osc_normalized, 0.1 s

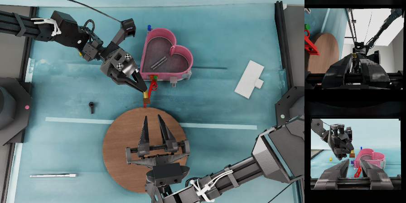R -44 10 159, 99 16 7, 16 -98 -6, 27. L 43 37 153, -58 -80 -14, -10 -10 99, 10. Camera -184 37 815, 27 -3 -96, 2 -100 4

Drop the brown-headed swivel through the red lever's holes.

[0.000, 0.000, 0.000, 0.000, 0.000, 0.000, 0.15, -0.004, -0.013, 0.002, -0.003, 0.021, -0.001, 1.00]
